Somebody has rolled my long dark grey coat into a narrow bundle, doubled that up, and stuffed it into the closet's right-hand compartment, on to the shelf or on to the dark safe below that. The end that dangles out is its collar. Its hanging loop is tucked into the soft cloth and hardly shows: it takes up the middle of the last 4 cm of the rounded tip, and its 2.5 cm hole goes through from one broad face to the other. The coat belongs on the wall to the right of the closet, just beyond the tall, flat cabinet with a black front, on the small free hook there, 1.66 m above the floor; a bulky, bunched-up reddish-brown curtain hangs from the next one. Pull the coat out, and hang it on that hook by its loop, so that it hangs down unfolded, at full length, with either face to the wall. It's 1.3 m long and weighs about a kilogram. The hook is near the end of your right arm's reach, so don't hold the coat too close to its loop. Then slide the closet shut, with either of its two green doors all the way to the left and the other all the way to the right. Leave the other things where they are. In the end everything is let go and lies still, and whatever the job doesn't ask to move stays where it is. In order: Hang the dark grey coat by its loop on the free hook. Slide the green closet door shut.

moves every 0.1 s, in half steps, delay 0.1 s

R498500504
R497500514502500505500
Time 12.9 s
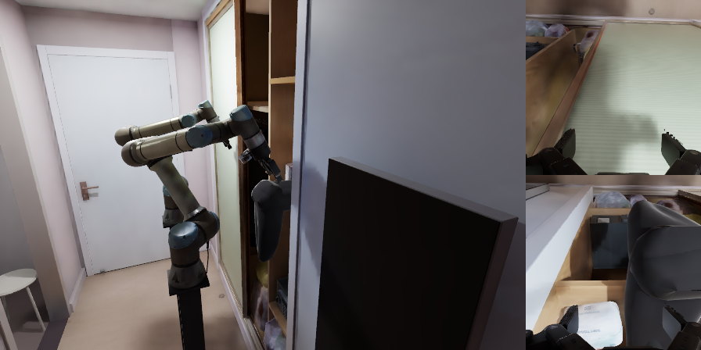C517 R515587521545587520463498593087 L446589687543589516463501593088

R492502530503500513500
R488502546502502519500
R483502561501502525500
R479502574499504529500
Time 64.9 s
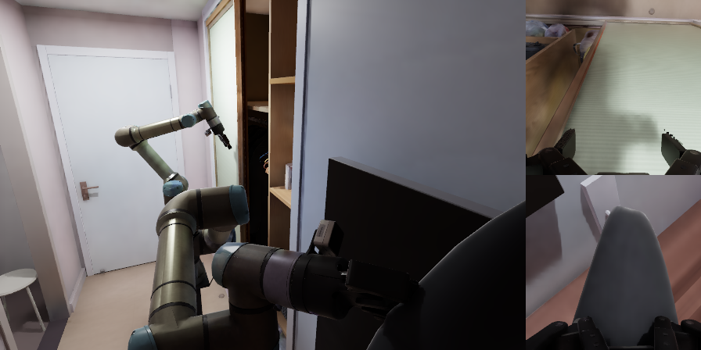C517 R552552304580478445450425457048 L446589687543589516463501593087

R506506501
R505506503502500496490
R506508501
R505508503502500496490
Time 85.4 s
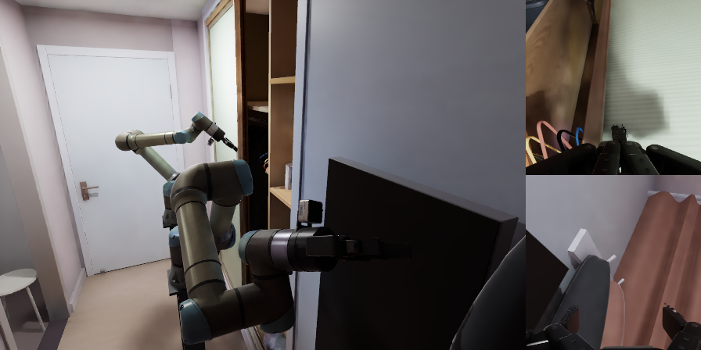C517 R548550330566460436425460448087 L460588676573567515480500598000

L502500501
hold
L502500501
L500500500
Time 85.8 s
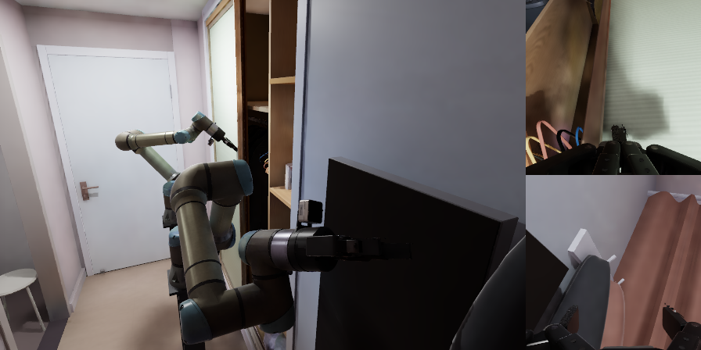C517 R548550330566460436425460448087 L460588676573567515480500598000

hold
L498500499
L496500500
hold
L496502500
L496502498
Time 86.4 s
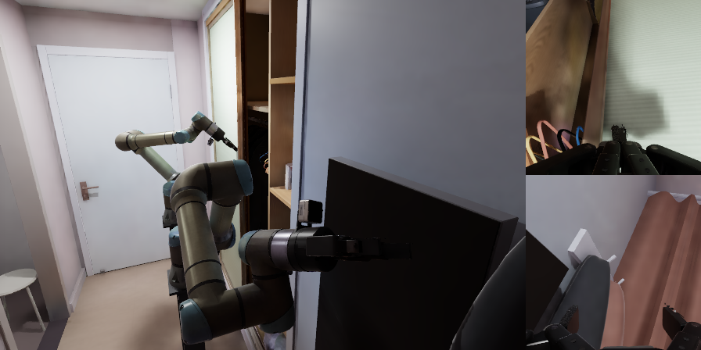C517 R548550330566460436425460448087 L460588676573566515480500598000

L495502497
hold
hold
hold
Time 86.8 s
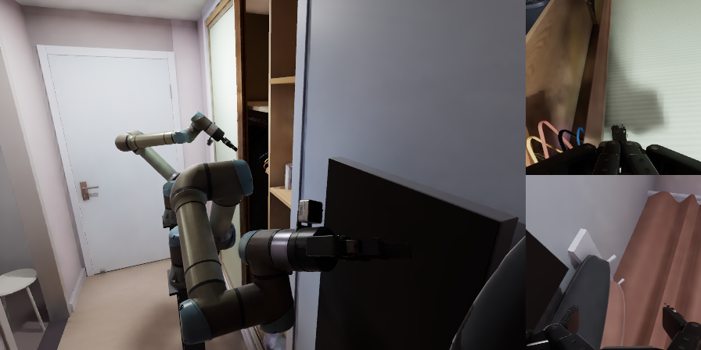C517 R548550330566460436425460448087 L459588675573566515480500598000

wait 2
L503502495
L505502489
L506502483
L505502485
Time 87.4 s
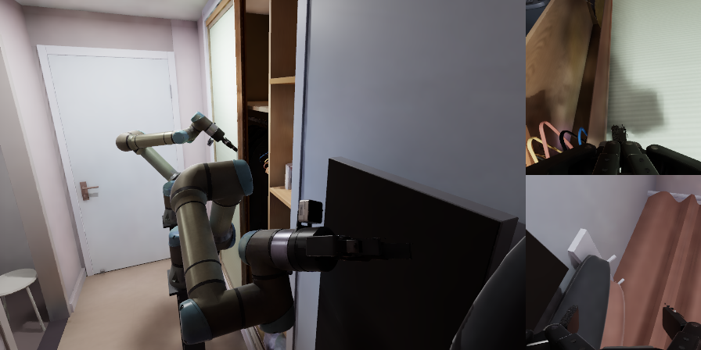C517 R548550330566460436425460448087 L460588674573567515480500598000

L505500485
L506500487
L506500483
L506498483
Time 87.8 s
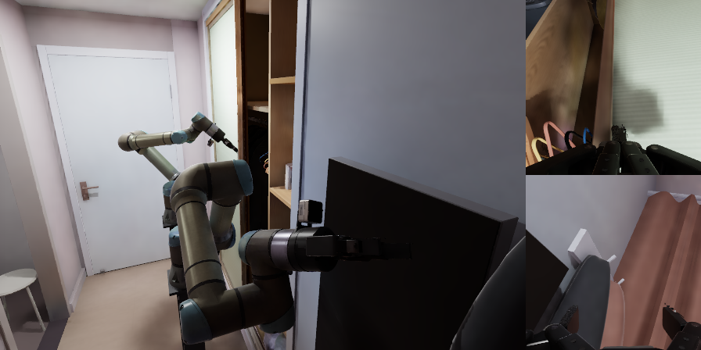C517 R548550330566460436425460448087 L461589672573567515480500598000

L509498478
L511498474
L513498470
L511498470
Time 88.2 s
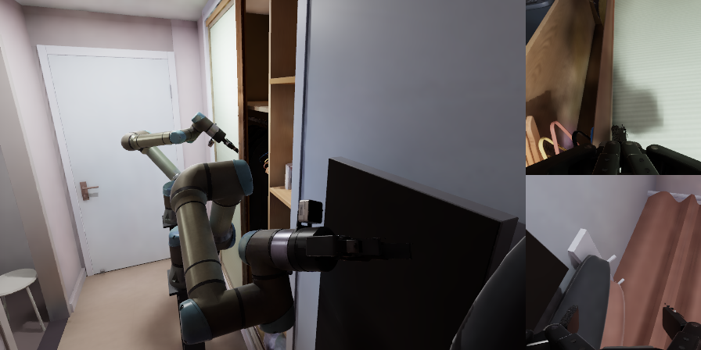C517 R548550330566460436425460448087 L462589668573567515480500598000

L512498468
L512498468
L514498467
L513498469
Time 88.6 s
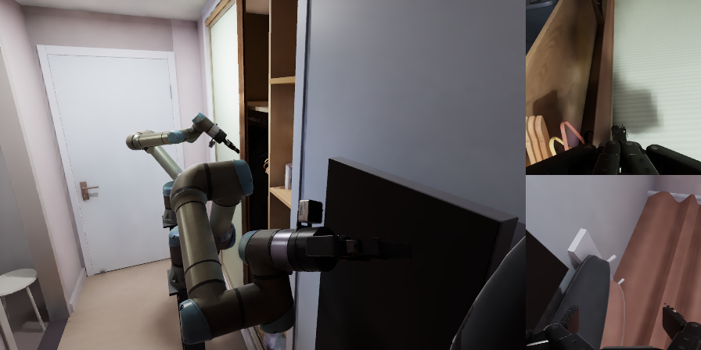C517 R548550330566460436425460448087 L464589662573567515480500598000

L514498467
L513498469
L513498466
L513498469
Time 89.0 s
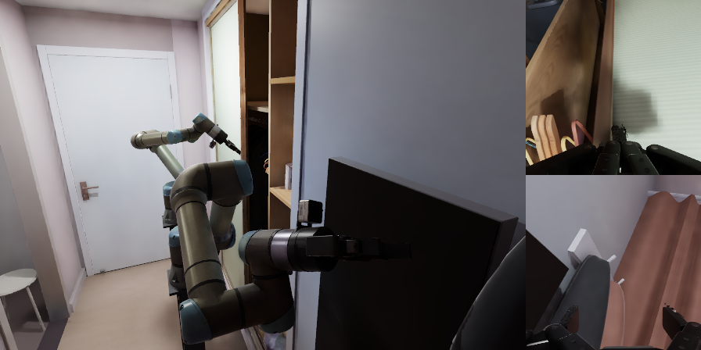C517 R548550330566460436425460448087 L466589657573567515480500598000

L512498468
L513498469
L510498476
L510498476
